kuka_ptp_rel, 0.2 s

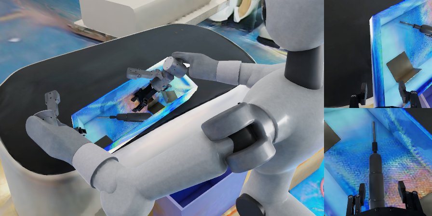R joints 61 6 -59 -44 16 34 32, 649 44 870, 47 48 -74, 85 -49 22, 56. L joints -42 39 19 -55 -15 51 -54, 590 357 893, 51 -44 -74, -38 -89 26, 56. Camera -255 632 1640, 62 -51 -59, -63 -78 1

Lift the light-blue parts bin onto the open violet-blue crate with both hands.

R: PTP_REL {A1 -2.25, A2 6.99, A3 4.90, A4 -12.62, A5 3.44, A6 9.50, A7 -2.24}
R: GRIP(56.0)
L: GRIP(55.5)
